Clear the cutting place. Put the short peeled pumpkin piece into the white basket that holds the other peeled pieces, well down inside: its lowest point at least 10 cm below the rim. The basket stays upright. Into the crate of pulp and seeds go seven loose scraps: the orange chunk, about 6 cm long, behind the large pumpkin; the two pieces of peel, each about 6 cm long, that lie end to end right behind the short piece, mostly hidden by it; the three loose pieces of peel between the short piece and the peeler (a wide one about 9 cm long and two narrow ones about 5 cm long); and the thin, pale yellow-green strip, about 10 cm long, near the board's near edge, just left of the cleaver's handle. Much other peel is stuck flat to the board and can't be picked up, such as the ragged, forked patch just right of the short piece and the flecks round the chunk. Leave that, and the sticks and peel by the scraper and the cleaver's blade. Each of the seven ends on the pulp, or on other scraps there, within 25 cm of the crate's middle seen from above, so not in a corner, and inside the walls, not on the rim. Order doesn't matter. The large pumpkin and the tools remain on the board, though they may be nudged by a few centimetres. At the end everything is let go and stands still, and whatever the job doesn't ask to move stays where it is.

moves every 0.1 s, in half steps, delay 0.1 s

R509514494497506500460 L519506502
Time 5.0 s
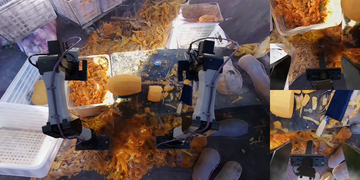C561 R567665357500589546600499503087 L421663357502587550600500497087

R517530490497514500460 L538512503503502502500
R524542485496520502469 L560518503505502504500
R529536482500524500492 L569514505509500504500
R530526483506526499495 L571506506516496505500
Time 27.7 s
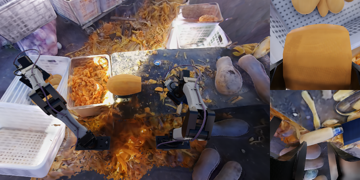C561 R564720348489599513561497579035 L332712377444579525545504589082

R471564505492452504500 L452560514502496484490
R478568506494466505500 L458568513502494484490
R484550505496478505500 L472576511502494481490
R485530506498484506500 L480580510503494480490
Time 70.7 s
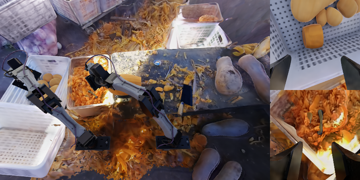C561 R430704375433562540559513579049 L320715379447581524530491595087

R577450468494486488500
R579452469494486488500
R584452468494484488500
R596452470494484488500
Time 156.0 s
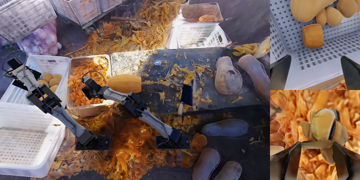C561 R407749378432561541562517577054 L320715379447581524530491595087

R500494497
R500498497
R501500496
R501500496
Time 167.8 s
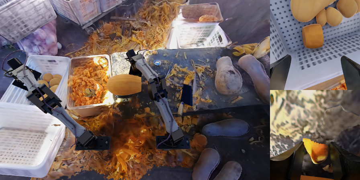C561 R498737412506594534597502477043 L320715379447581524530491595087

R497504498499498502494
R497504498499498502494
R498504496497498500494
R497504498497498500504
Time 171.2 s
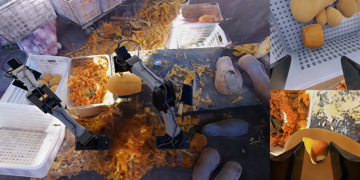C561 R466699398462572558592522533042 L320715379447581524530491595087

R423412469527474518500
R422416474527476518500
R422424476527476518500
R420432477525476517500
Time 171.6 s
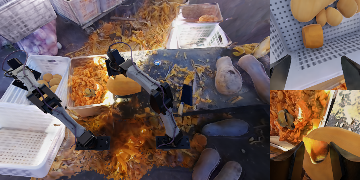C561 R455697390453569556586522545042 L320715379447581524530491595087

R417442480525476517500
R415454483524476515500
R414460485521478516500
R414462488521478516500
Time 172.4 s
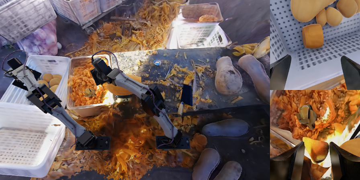C561 R432705379441565548573519565042 L320715379447581524530491595087

R422482496518482516500
R430490503516484515500
R434496505515486514500
R440498513515488514500
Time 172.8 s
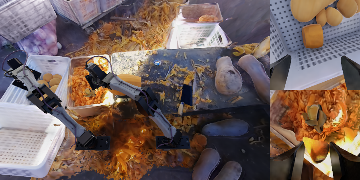C561 R423715377438566543568518571042 L320715379447581524530491595087

R447502517513490512500
R451506518512492514500
R452506521512494514500
R451508518510494513500
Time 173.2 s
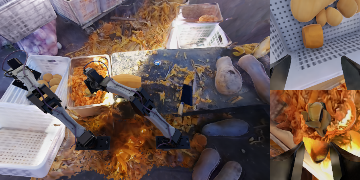C561 R419727377439568541567517573042 L320715379447581524530491595087

R448506519510492513500
R450508517512492514500
R452508517512494514500
R461486515512494514500
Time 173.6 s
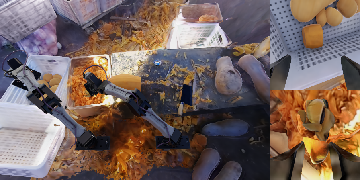C561 R416740377440570539565516574042 L320715379447581524530491595087

R461478518511496516500
R463470519512496517500
R459468521514496518500
R463470519512496517500
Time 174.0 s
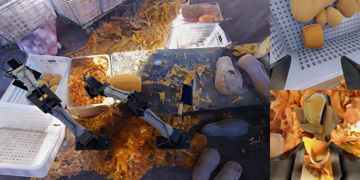C561 R415746377440570538565516574042 L320715379447581524530491595087

R465470516511496516500
R468464516511496516500
R467458517512496517500
R467456517512496517500
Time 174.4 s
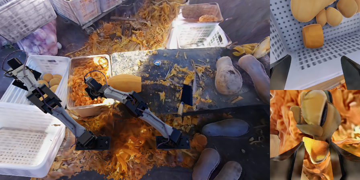C561 R414751377440571538565515575042 L320715379447581524530491595087

R465458516512498517500
R466464515512498517500
R468462516511498516500
R469462514511498516500
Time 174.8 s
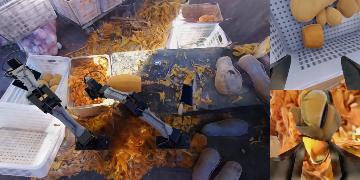C561 R413751377439570538565516575042 L320715379447581524530491595087

R472462514511498516500
R472462514511498516500
R473464512509498514500
R476466512509498512500
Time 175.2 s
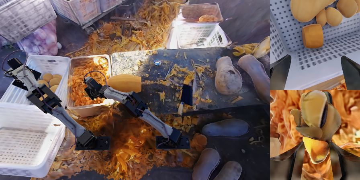C561 R412750377438568539564516575042 L320715379447581524530491595087

R480470510507498510500
R484472508507498508500
R487474508505498506500
R491478506504498505500
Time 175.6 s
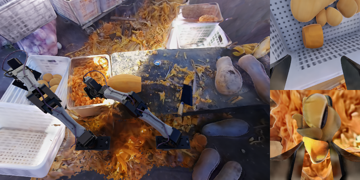C561 R410749378435565540563516576042 L320715379447581524530491595087

R495484504
R502494501
R503498500
R503498500
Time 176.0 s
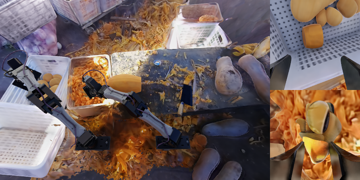C561 R409747379434563540562516577042 L320715379447581524530491595087

R504498501
R504498501
R504498501
R504498501
R504498501
R504498501
R504498501
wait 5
R503498500498500499520
R501498498498500499520
R501496498500500500514
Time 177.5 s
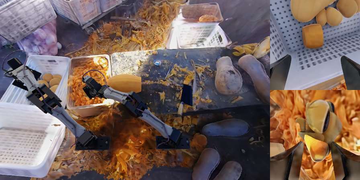C561 R409748378434564540562516577060 L320715379447581524530491595087

R500496500
hold
R499494502
R504464498
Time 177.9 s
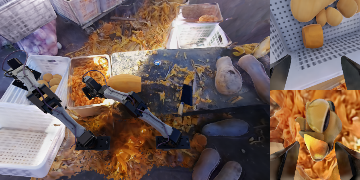C561 R410748378434564540562516577061 L320715379447581524530491595087

R509434494
R518396489
R522362487
R528350483
R534358478
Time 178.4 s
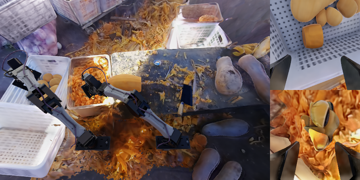C561 R412731376434563540562517577061 L320715379447581524530491595087

R538388476
R541416476
R530462483496500492500
R520494487496500492500
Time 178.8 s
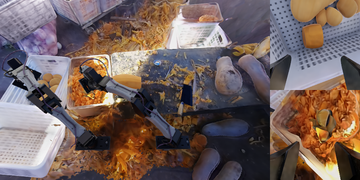C561 R417712374432561541562517577061 L320715379447581524530491595087

R512512491496500492500
R508512496496500495500
R506508499
R503506500
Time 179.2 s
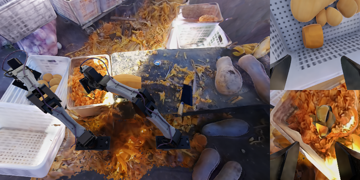C561 R418713373434563540562516577061 L320715379447581524530491595087

R501504498
hold
hold
hold
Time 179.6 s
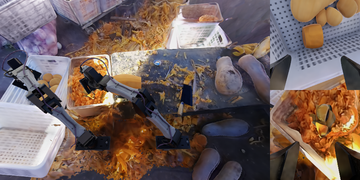C561 R418713373434564540562516577061 L320715379447581524530491595087

hold
hold
hold
hold
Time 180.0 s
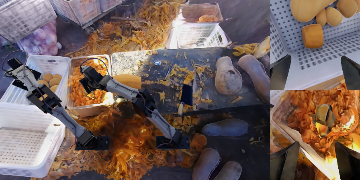C561 R418713373434564540562517577061 L320715379447581524530491595087

hold
hold
hold
hold
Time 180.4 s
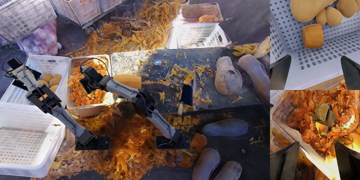C561 R418713372434564540562516577061 L320715379447581524530491595087

hold
hold
hold
hold
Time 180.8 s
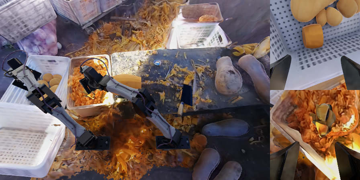C561 R418713372434564540562516577061 L320715379447581524530491595087

done
